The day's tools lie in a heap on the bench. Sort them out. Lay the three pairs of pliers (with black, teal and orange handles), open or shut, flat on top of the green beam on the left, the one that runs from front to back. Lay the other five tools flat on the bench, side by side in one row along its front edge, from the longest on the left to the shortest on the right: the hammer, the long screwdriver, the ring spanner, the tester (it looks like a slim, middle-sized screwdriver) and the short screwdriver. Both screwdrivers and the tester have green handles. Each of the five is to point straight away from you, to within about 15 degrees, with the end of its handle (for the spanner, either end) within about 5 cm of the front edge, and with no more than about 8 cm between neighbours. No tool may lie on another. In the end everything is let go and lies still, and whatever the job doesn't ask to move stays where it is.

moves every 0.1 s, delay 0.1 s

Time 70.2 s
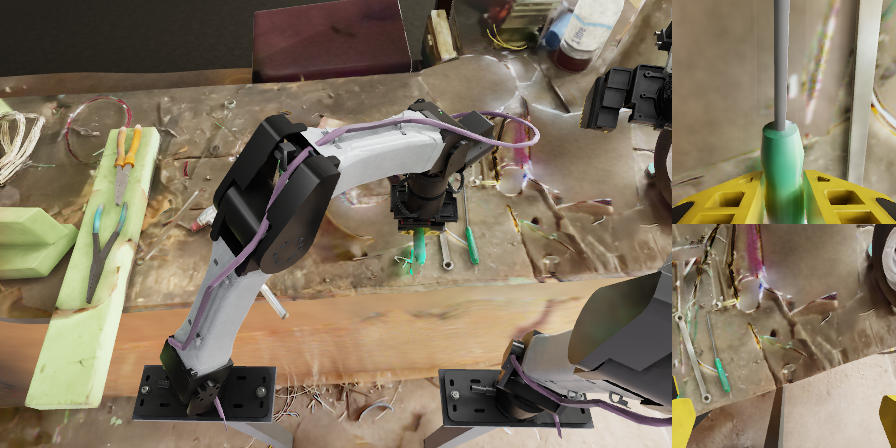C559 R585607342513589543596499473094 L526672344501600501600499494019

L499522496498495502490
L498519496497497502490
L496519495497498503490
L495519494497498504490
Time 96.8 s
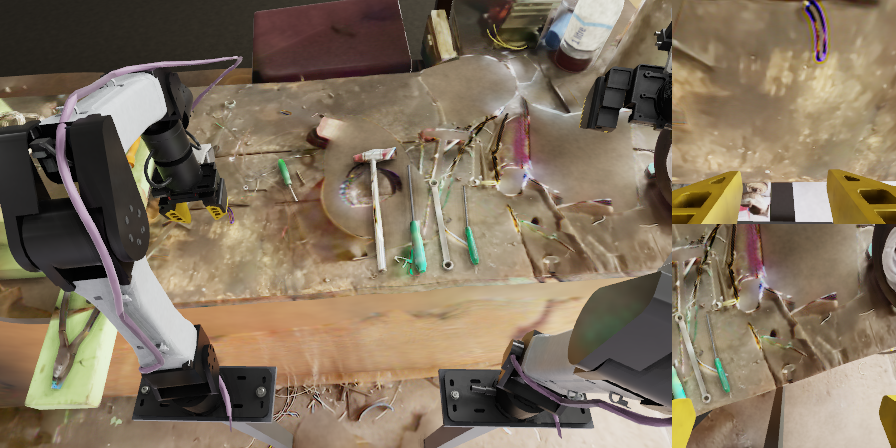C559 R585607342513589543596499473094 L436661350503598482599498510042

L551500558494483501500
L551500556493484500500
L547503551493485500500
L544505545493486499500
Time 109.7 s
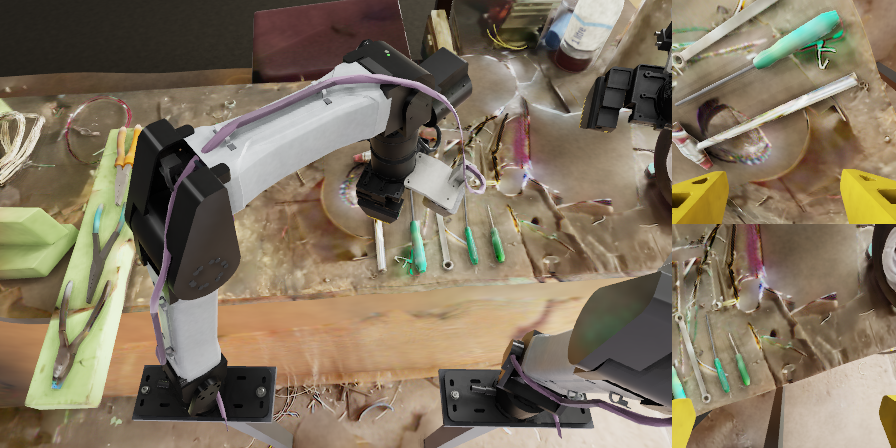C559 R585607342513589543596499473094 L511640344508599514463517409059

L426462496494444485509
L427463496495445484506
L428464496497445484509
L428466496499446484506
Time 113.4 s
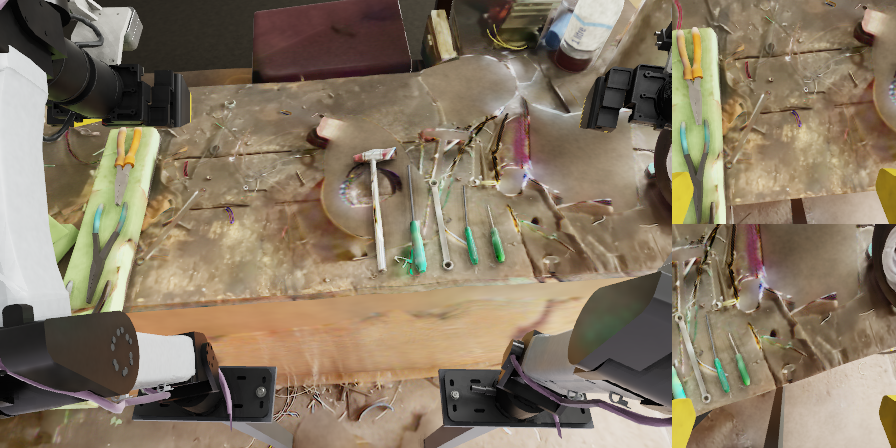C559 R585607342513589543596499473094 L432601349500586551600502496094

hold
hold
hold
hold
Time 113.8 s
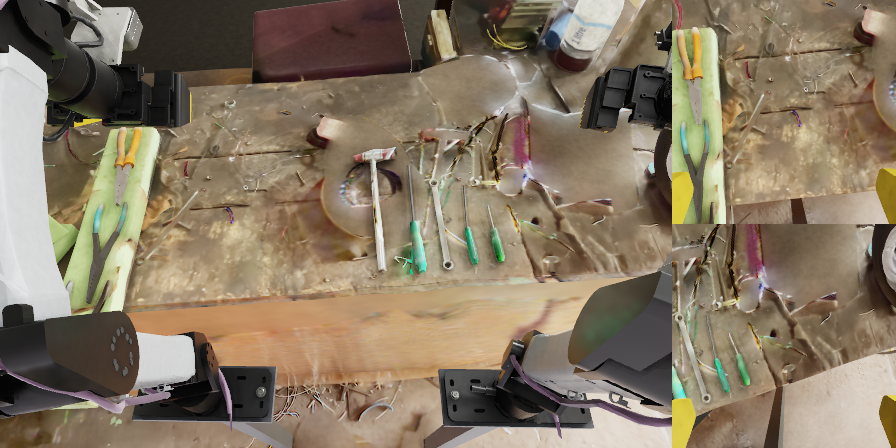C559 R585607342513589543596499473094 L432601349500586551600502496094

hold
hold
hold
hold
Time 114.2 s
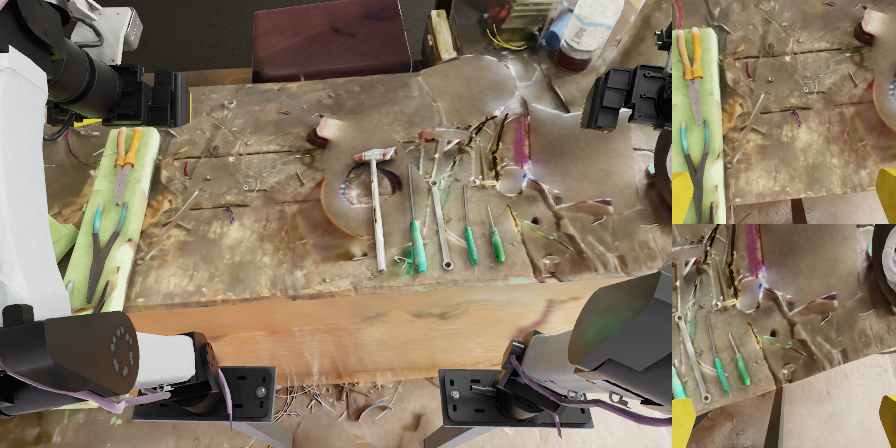C559 R585607342513589543596499473094 L432601349500586551600502496094

done
